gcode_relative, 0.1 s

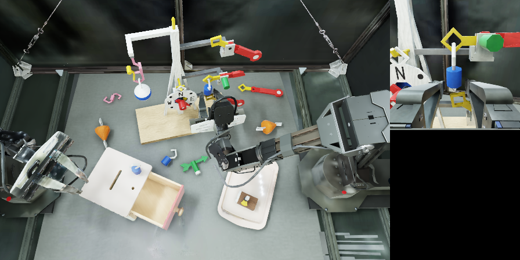R 212 -83 175, 98 21 -1, 21 -98 0, 30. L -71 198 285, -46 -89 -1, -89 46 -1, 14. Camera -196 -27 821, 42 -2 -91, -2 -100 1

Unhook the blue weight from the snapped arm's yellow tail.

T1 G91 G1 X-0.5 Y-0.3 Z0.0 A0.0 B0.0 C0.0 S28.2
T2 G91 G1 X0.0 Y0.0 Z0.0 A0.0 B0.0 C0.0 S14.7
